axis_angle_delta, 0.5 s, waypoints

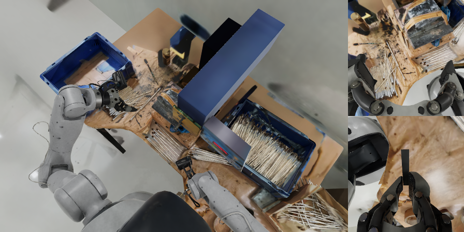R 307 18 62, 5 13 -99, 94 -34 0, 10. L 359 446 294, 76 -30 -57, -37 -93 -1, 121. Camera 180 28 1205, 25 23 -94, 69 -72 0

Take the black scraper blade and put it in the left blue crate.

right position: 0.5 4.1 0.7; rotation: 0.61 -0.48 0.63 15.0; gripper: 0.0
left position: -1.6 -3.0 -3.5; rotation: 0.09 -0.52 -0.85 13.6; gripper: 4.8
